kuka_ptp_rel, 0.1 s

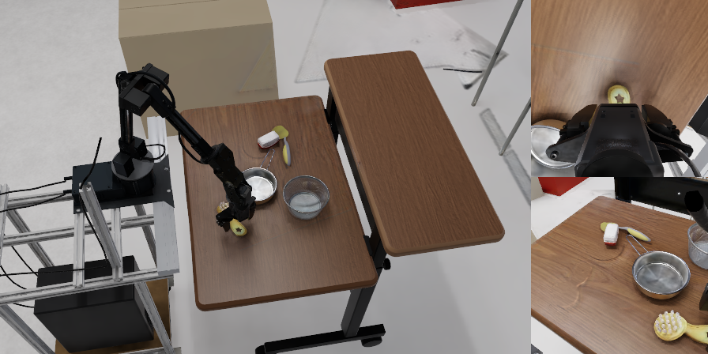R joints -36 12 34 1 44 31, 224 -159 39, 0 -1 -100, -93 -38 1, 51. Camera 166 -815 1091, 11 59 -80, 98 -19 0

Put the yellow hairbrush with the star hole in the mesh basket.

PTP_REL {A1 0.20, A2 0.62, A3 -0.08, A4 -0.46, A5 -0.36, A6 0.65}
